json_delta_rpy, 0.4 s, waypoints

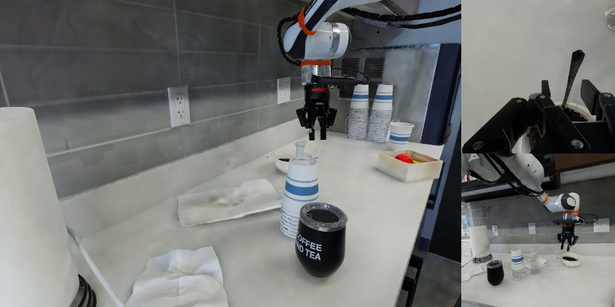R 576 -190 152, -23 15 -96, 33 94 7, 40. Camera 86 534 373, 76 -58 -31, -61 -79 -2

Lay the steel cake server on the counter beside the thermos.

{"arm": {"position": {"x": 16.2, "y": 18.5, "z": -6.3}, "rotation": {"roll": -2.9, "pitch": 4.1, "yaw": -10.8}, "grip": 0.46}}
